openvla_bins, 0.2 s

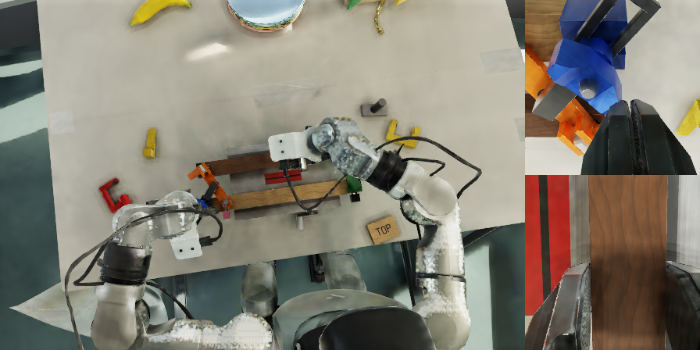R 61 -38 766, -42 19 89, -14 -98 14, 30. L -145 53 698, -4 -9 99, -99 14 -3, 0. Camera 833, 0 -16 -99

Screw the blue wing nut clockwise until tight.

128 128 128 128 128 128 0 128 128 127 128 128 128 0
